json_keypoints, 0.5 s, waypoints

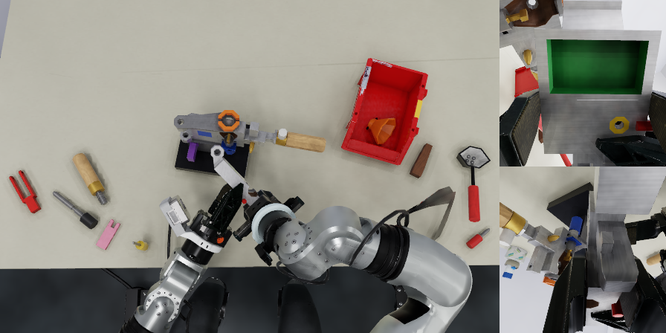R 263 -4 148, 48 30 -83, -72 67 -18, 20. L 284 26 145, 85 -45 25, -34 -11 93, 76. Camera 137 -6 823, 26 2 -97, 8 -100 0
{"right": {"points": [205.3, -40.0, 247.2, 277.4, -17.7, 151.8, 248.6, 8.8, 144.6]}, "left": {"points": [181.3, 80.6, 115.0, 267.7, 20.8, 190.3, 300.0, 31.6, 100.5]}}

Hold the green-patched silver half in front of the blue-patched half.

{"right": {"points": [205.5, -40.2, 247.7, 272.3, -12.8, 151.0, 254.0, 3.9, 146.4]}, "left": {"points": [182.4, 80.5, 115.2, 267.7, 20.4, 193.2, 302.0, 31.8, 98.0]}}
